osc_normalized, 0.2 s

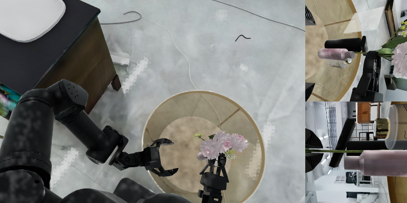R 365 -105 198, 98 21 -3, -21 98 0, 8. L 277 22 140, 55 -72 -42, -80 -60 0, 94. Camera 142 65 989, 33 18 -93, 48 -87 0

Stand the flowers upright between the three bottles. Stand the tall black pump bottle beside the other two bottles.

[-0.005, 0.000, -0.035, 0.000, 0.000, 0.000, 1.00, 0.000, 0.000, 0.000, 0.000, 0.000, 0.000, -1.00]
